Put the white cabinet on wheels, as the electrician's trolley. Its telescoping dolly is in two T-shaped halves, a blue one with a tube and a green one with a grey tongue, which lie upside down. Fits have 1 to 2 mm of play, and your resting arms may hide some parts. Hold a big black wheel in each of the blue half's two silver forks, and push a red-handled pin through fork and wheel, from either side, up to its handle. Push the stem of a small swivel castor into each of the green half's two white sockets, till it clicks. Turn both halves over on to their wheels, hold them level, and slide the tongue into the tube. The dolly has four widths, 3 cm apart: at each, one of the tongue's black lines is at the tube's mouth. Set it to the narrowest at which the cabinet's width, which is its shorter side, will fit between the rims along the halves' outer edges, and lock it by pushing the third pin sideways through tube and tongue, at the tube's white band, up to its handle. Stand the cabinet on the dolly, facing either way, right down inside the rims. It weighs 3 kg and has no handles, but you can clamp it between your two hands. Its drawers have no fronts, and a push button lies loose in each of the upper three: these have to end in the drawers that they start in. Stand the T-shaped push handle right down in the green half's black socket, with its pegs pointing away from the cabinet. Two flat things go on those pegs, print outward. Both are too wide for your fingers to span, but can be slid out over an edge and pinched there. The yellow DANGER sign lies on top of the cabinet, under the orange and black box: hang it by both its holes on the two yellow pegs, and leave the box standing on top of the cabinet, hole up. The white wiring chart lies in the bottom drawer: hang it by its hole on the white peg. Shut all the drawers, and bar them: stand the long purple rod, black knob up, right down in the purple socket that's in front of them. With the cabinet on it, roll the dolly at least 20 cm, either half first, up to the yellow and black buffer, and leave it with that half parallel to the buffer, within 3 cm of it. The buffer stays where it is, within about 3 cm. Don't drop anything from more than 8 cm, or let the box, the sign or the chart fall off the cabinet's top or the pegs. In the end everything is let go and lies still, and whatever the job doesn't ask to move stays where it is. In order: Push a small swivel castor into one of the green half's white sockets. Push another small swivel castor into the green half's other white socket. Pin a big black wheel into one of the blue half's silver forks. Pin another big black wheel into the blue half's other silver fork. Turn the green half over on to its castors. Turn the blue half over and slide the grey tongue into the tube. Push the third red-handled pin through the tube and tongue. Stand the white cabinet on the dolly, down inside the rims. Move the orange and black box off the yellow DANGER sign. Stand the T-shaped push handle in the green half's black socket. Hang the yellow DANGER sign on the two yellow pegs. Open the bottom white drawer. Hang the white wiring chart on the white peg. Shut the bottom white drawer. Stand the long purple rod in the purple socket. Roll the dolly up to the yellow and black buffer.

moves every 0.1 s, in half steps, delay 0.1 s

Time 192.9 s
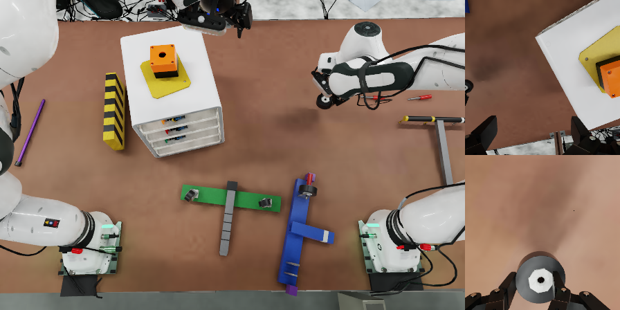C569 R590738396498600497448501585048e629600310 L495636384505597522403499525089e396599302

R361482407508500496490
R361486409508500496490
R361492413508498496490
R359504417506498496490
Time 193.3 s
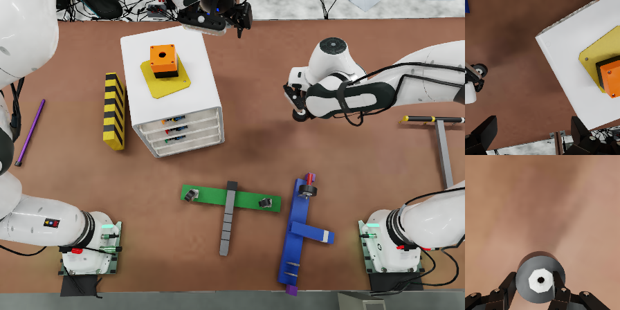C569 R565738382499600498448501586048e623599307 L495636384505597522403499525089e396599302

R355514423506500496490
R367536439
R382556453
R420568475
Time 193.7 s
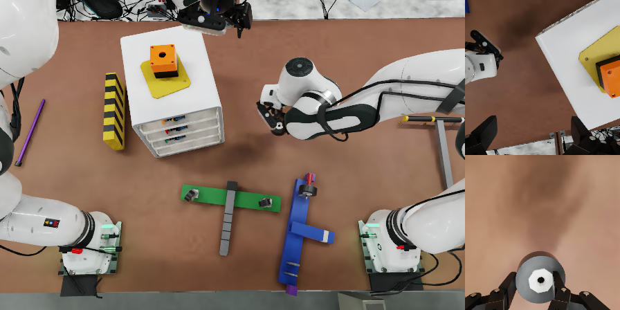C569 R544740368500600500448500585048e616601308 L495636384505597522403499525089e396599302

R452572494
R478558508
R492542514
R496524514
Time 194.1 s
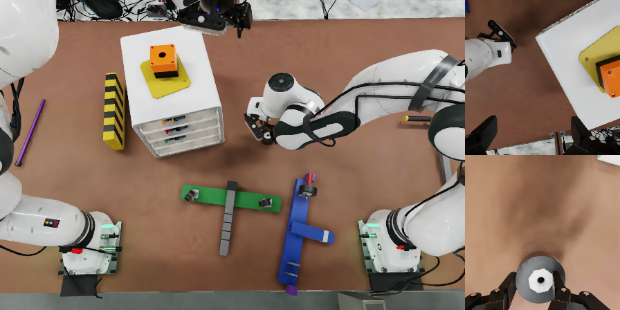C569 R537751364501600498448502586048e610607314 L495636384505597522403499525089e396599302

R496514512506498500490
R494502508506498500490
R494498506506498500490
R496498504506500500490
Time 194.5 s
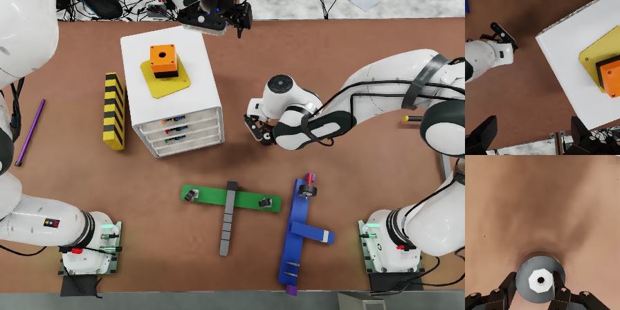C569 R537754365500600498448502585048e609609317 L495636384505597522403499525089e396599302

R496498504506500500490
R496498504506500500490
R496498504
R498496504
R500496502
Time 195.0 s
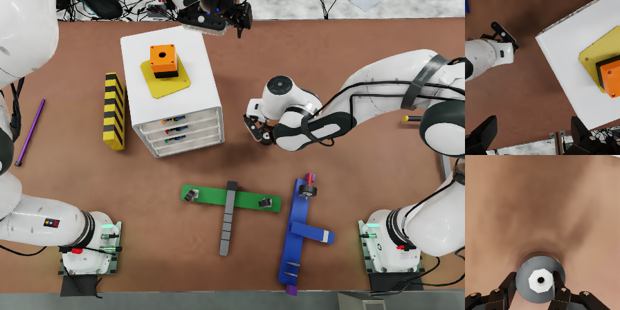C569 R536754366500600500448500586048e608609317 L495636384505597522403499525089e396599303

hold
hold
hold
hold
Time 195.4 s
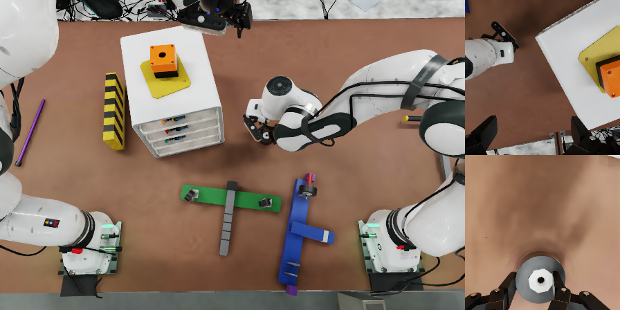C569 R536754366500600501448500585048e608609317 L495636384505597522403499525089e396599303

hold
hold
hold
hold
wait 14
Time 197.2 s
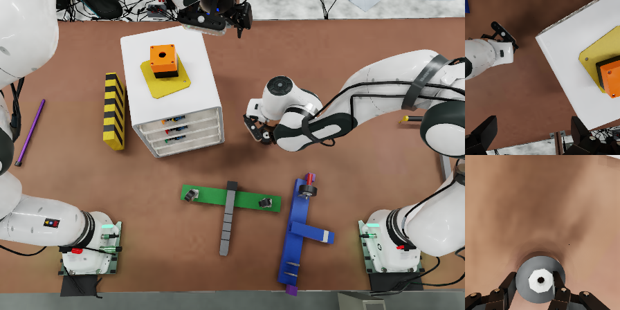C569 R536753366500600501448499585048e609609316 L495636384505597522403499525089e396599303

hold
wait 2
R498500500500500500540
R498500500500500500540
R498500500500500500540
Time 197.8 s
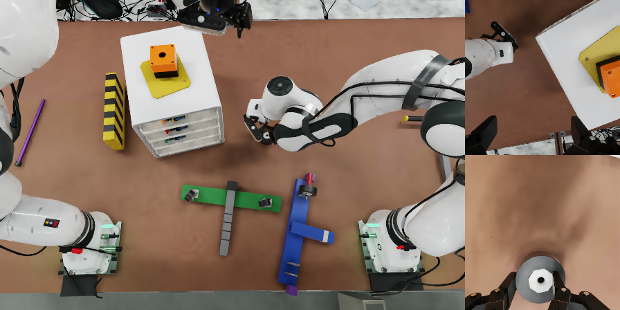C569 R536753366500600501448499585052e609609316 L496636384505597522403499525089e396599303

R498502500500500500533
R500502500500500500520
R500502500500500500506
hold
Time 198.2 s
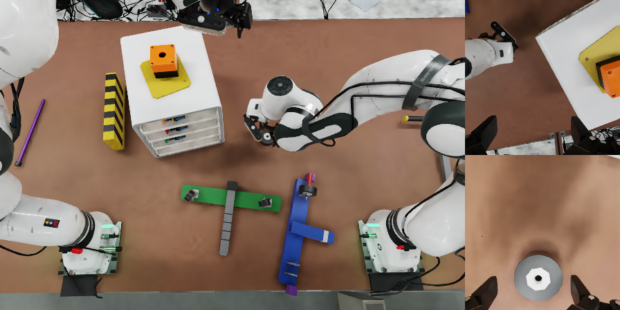C569 R536753366500600501448499586089e609609316 L496636384505597522403499525089e396599303

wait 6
R498472500 L524540494502474490500
R498444500 L550582488504450482500
R520406504500502502500 L570614485506428474500
R542378504498506504500 L578628483506420472500
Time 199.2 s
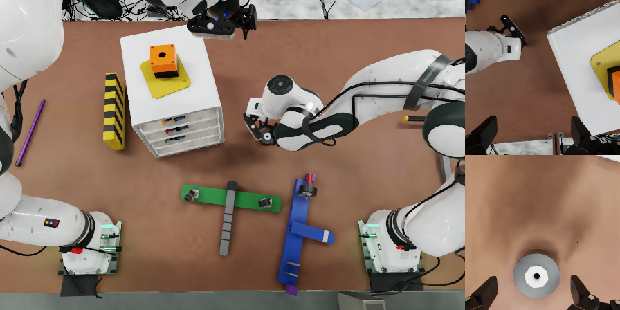C569 R536751367500600502448498586089e610607314 L501642384508597523401506511089e396599302

R594384515496508506493 L576622485506416472500
R640400523494510506493 L572612493508414472500
R674430528494510506487 L572606497508416470500
R686450528494510508493 L576606497508418468500
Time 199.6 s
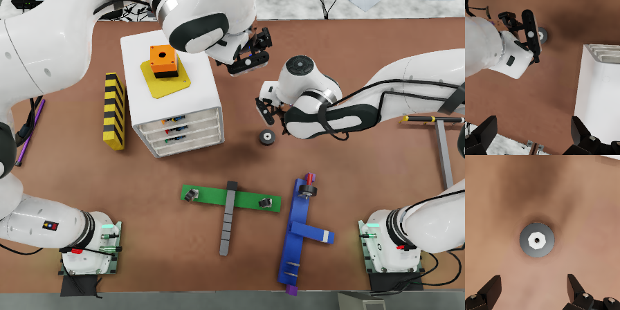C569 R548735372498600502453497588082e619600305 L512660380513595528407521469089e398599302

R684466528494510508489 L576610493506420466500
R680472530496510510495 L574610487504420464500
R674474534498508510491 L568612481502420460500
R668476536498508510495 L562610477502422460500
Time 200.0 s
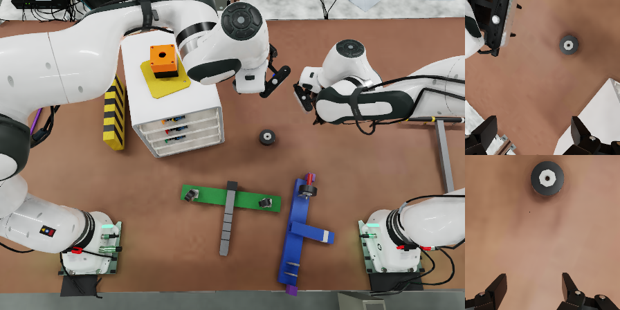C569 R577730378496600500460498592070e628595295 L521677377516592535434536434089e402601304

R666478538498508512491 L552608472502424458500
R664480539498508512495 L548608468502424458500
R664482539496508512491 L540606460500424456500
R662482539496508512500 L534606454498426454500
